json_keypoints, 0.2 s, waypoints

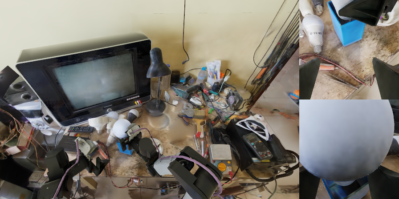R 320 68 155, 73 68 0, 68 -73 -1, 69. L 214 162 163, 70 -63 -34, -67 -74 0, 86. Camera -76 -58 828, 69 -2 -72, -4 -100 -1
{"right": {"points": [232.1, -14.0, 154.8, 290.0, 100.1, 155.4, 350.3, 34.9, 154.4]}, "left": {"points": [130.4, 238.4, 203.5, 178.0, 123.2, 162.6, 249.6, 201.5, 163.0]}}

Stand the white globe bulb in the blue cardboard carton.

{"right": {"points": [233.8, -16.3, 144.8, 305.0, 83.4, 143.8, 338.5, 47.3, 143.3]}, "left": {"points": [130.4, 238.4, 203.5, 177.8, 122.9, 162.6, 249.8, 201.7, 163.0]}}
